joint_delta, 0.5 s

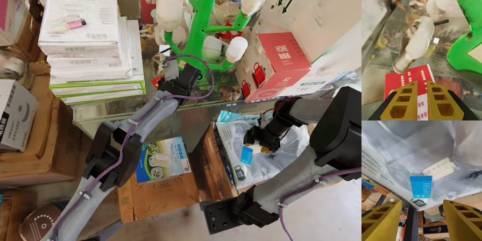R joints -42 116 58 -44 2 -9, 194 -441 -47, -18 11 -98, -54 -84 1, 60. L joints -46 163 142 -29 -39 -38, 528 -139 16, 80 8 -59, 10 -99 1, 9. Camera 95 -22 615, 37 -20 -91, -23 -97 12

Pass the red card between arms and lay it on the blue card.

R500500500500500500501 L489424343559492489499
